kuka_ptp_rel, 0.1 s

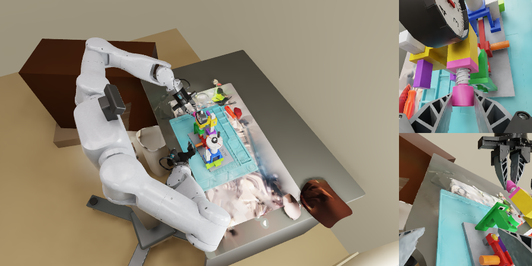R joints -13 -37 -48 -123 23 -10 -29, 273 32 101, 39 86 -31, 85 -21 48, 81. L joints 25 -13 -7 -116 -23 16 -36, 405 158 140, 37 -53 -76, -91 -3 -42, 21. Camera 68 -577 1118, 26 51 -82, 89 -45 0

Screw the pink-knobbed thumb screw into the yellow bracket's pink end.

R: GRIP(82.6)
L: PTP_REL {A1 1.36, A2 1.48, A3 0.87, A4 -1.98, A5 2.78, A6 -1.06, A7 4.82}
L: GRIP(5.5)
